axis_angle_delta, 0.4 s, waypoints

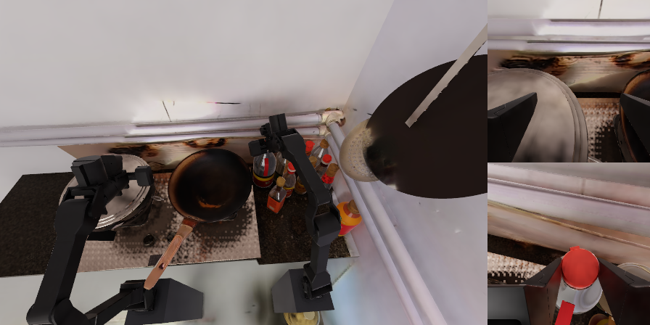R 511 -187 275, 68 17 -71, 24 -97 -1, 31. L 357 307 358, 87 0 -49, 0 -100 0, 86. Camera -60 -62 885, 62 -3 -79, -6 -100 -2

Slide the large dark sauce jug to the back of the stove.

right position: 0.3 0.1 0.3; rotation: 0.22 -0.97 0.10 0.7; gripper: 0.0
left position: 0.0 0.0 0.0
